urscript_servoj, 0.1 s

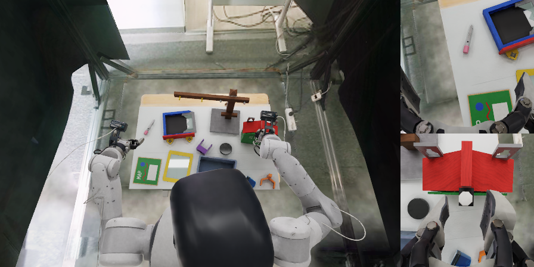R joints -69 -40 65 -123 -59 46 84, 468 -279 217, 64 -9 -76, -14 -99 0, 41. L joints 100 -72 -110 -117 57 -22 -62, 455 358 211, 79 -18 -59, -23 -97 -1, 126. Camera 29 17 1239, 39 1 -92, 0 -100 -1
servoj([-1.2037, -0.6994, 1.1405, -2.1440, -1.0268, 0.8046, 1.4710]) # right
rq_move(172) # right
servoj([1.7412, -1.2592, -1.9215, -2.0385, 0.9998, -0.3828, -1.0750]) # left
rq_move(0) # left

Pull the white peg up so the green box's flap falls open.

servoj([-1.1866, -0.6825, 1.1001, -2.1229, -0.9871, 0.8222, 1.4257]) # right
rq_move(175) # right
